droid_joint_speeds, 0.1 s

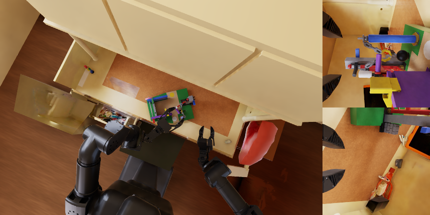R joints -74 -71 95 -127 -78 26 -46, 514 -239 89, 84 6 -54, 31 -87 38, 40. L joints -124 6 -164 -122 -75 66 -50, 525 -28 200, 86 -48 -17, 49 87 1, 70. Camera 413 46 1126, 11 4 -99, 38 -93 0

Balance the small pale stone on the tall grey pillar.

[0.46, -0.01, -0.32, -0.01, -0.13, -0.20, -0.45, 0.56, 0.00, 0.00, 0.00, 0.00, 0.00, 0.00, 0.00, 0.26]
